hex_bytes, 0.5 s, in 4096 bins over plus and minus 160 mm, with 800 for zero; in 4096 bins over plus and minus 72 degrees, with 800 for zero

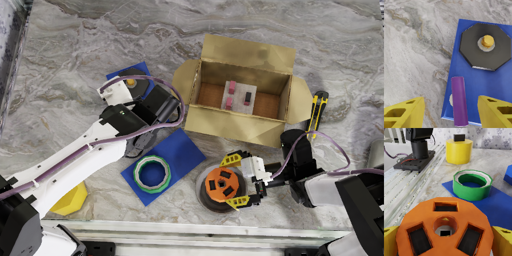R 63 857 176, -97 19 -13, -13 1 99, 78. L -185 794 336, -39 72 57, 83 1 56, 46. Camera 935, -2 94 35, 100 2 0

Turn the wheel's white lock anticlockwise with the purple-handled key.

80080080080080080099480E87F8258078097D7818
